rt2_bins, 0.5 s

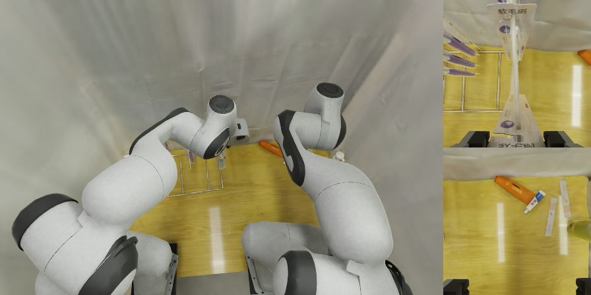R 329 -348 347, -2 0 -100, 3 -100 0, 78. L 351 -59 317, 8 1 -100, 10 -99 0, 41. Camera -91 -42 1126, 48 -2 -88, -5 -100 -1

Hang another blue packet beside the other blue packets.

0 128 128 128 128 128 128 0 156 132 127 129 127 129 136
